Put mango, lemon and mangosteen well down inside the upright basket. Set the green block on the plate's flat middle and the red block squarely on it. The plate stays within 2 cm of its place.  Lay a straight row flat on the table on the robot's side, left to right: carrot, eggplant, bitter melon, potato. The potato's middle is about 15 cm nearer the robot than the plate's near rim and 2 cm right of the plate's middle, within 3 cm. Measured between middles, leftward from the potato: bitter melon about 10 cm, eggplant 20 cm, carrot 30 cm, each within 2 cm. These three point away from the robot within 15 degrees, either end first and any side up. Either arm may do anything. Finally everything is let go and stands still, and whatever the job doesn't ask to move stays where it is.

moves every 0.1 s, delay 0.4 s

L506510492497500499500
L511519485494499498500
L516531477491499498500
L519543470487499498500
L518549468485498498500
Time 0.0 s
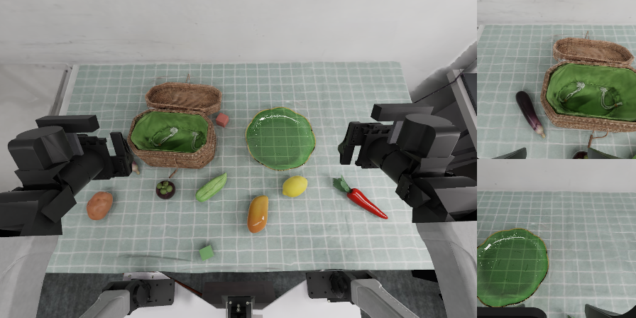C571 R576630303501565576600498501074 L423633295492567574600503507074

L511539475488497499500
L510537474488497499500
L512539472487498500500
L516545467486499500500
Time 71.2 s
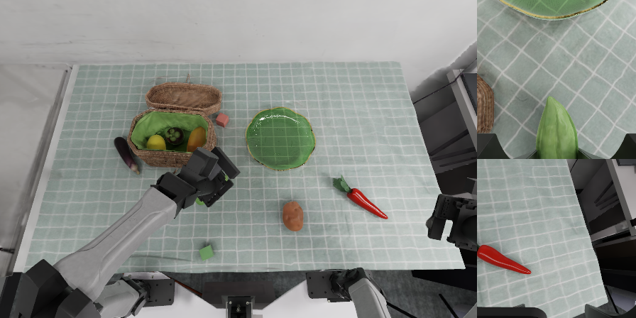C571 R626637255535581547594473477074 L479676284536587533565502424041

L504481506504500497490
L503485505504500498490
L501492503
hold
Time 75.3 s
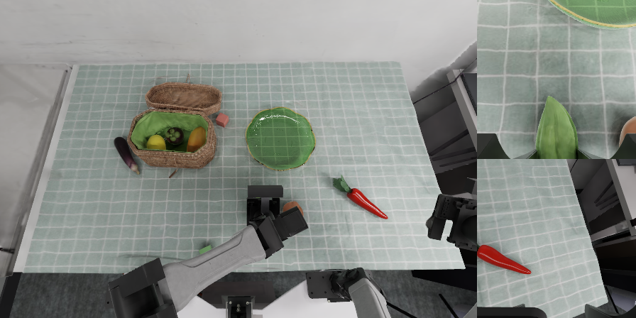C571 R626637255535581547594473477074 L518685263496585553600503504041

L506487502501500497531
L512474504502500494510
L505455504502499494500
L499436504502498494500
L485426510500497493500
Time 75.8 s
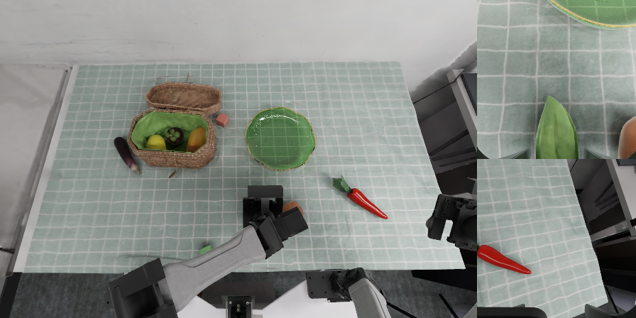C571 R626637255535581547594473477074 L518685263496585553600502504069

L476423518500495491500
L468440520498495493500
L464458519496496496500
L463472514494498499500
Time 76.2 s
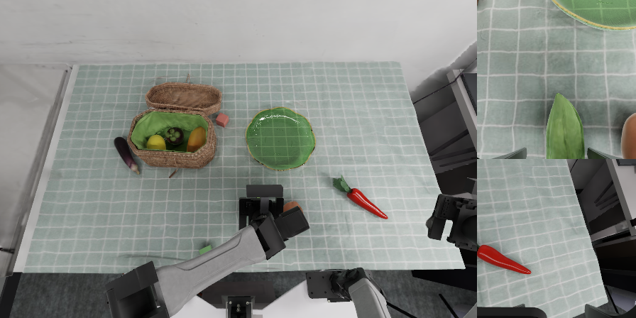C571 R626637255535581547594473477074 L515679262492585551600506504073

L475479507495501499500
L474480508496501498500
L469480511495499497500
L461479513494498498500
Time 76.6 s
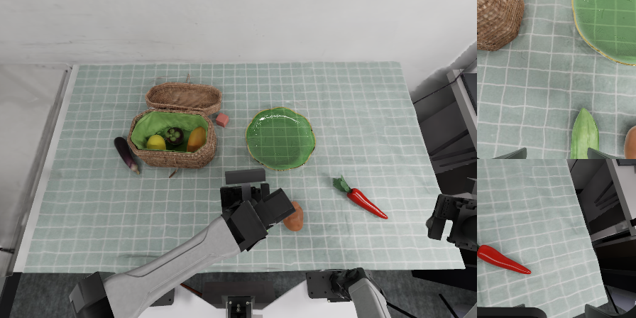C571 R626637255535581547594473477074 L503664267490587549599504513073

L469482510496499498500
L471482510496499497494
L468481511496499497494
L463479514495498496500
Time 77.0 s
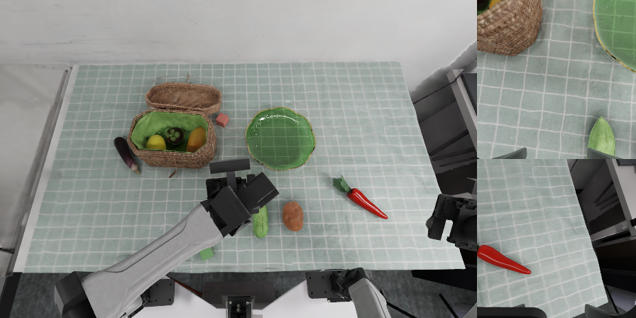C571 R626637255535581547594473477074 L494661271488589544599505516073

L471480511497499496500
L473480510498499496500
L471479512497498496500
L466477515497497495500
